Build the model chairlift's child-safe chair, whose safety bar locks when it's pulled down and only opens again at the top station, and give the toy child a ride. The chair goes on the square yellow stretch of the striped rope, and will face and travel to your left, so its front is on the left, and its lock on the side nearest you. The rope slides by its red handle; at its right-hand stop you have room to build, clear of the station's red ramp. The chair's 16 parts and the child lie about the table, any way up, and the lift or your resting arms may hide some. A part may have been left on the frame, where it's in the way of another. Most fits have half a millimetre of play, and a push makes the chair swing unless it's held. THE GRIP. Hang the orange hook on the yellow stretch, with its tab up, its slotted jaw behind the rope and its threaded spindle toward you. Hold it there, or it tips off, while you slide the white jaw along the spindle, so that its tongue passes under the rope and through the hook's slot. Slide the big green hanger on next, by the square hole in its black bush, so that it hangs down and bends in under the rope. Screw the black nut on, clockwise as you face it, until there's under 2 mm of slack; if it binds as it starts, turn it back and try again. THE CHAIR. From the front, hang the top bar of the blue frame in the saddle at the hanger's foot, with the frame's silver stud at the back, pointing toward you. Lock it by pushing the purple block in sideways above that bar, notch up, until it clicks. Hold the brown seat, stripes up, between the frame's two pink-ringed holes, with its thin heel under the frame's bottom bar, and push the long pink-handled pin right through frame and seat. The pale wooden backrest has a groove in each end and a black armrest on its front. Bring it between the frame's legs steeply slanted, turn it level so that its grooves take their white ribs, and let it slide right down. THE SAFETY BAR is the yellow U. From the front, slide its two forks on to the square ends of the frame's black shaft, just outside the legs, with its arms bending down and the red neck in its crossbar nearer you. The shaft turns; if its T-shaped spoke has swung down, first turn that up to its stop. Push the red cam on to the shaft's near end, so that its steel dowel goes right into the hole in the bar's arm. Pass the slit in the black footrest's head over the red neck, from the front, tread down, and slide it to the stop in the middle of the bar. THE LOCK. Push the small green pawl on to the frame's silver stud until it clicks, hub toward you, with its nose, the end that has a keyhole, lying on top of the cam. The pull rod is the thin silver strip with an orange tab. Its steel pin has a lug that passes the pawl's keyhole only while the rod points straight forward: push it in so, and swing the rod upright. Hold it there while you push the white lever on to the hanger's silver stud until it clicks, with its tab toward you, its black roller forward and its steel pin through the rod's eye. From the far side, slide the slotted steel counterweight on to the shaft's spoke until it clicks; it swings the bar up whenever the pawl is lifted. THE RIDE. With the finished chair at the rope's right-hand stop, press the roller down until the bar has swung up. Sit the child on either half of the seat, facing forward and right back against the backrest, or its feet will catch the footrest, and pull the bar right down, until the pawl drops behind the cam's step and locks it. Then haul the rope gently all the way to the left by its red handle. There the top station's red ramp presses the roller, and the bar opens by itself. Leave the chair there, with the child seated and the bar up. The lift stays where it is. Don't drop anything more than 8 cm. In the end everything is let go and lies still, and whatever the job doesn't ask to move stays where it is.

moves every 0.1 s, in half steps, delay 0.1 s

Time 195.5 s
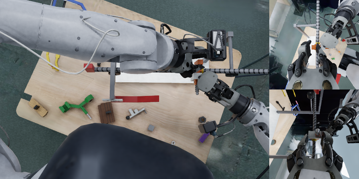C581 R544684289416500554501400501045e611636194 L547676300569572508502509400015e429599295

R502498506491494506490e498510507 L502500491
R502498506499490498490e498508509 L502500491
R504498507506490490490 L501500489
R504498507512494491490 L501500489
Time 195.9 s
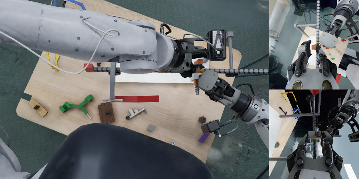C581 R544684289413501548501400503044e611637195 L547676299569572508502509400014e429599295

R502498508515500494490 L502500491
R500498508514506505490 L502500491
R498498509509510512490 L502500493
R500498506498508507490 L500500494
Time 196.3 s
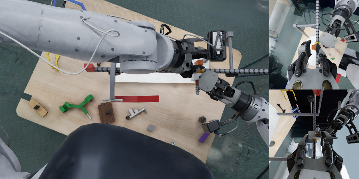C581 R545684289413496550502400494044e611638196 L547676299569572508502509400014e429599295

R500496506489504499490 L500500494
R500496506491502496490 L500500494
R500498506 L502500493
R500498506 L502500493
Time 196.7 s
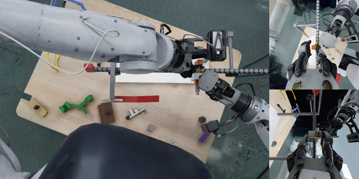C581 R544684290414499551501400499044e611638195 L547676299569572508502509400014e429599295

R500498506 L502500491
R500498506 L502500491
R500498506 L502500493
R500498506 L502500493
R500498506 L502500491
R500498506 L502500491
R500498506 L502500493
R500498506 L502500493
R500498506 L502500491
R500498506 L502500491
R500498506 L501500496
R500498506 L502500499
R500498506
R500498506
R500498506
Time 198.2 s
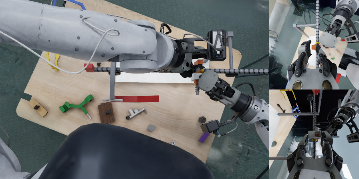C581 R544684290414499551501400499044e611637195 L547676299569572508502509400014e429599295

R500498506
R500498506
R500498506
R500498506
R500498506
R500498506
R500498506
R500498506
R500498506
R500498506
R501498502496506501490 L501502502492500500490
R499498496490510503490 L499502504484500500490
R499498498494508502490 L499502504487500499490
R500498500
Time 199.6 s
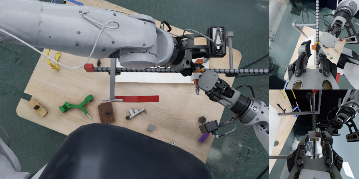C581 R544684290416500555502400503044e611637193 L547676299569572502501502400014e429600296

R499498504
R500498506
R500498508
R501498510
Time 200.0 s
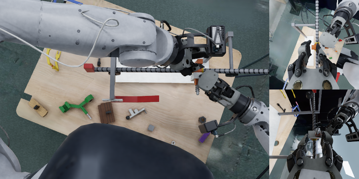C581 R544684290416500555502400503044e611637193 L547676299569572502501502400014e429600296

R500498508
R499498504
hold
hold
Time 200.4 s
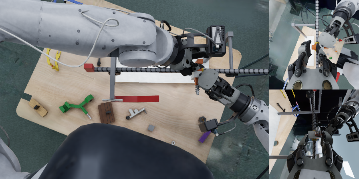C581 R544684291416500554502400503044e611637194 L547676299569572502501502400014e429600296

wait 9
R499498502500500500514 L501500502500498500514
R499498502500500500512 L501500502500498500512
R499498502500500500510 L501500502500500500510
L501496510
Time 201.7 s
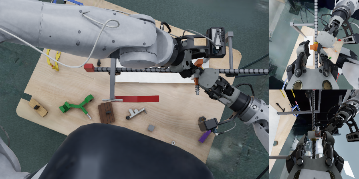C581 R544684291416500555502400503054e611637194 L547677298569572501501501400025e429601296

L501496510
L501496510
L501496510
L501496510
L501496510
L500496508
L500496506
L502498506
L502498506
L502498506
L501498504
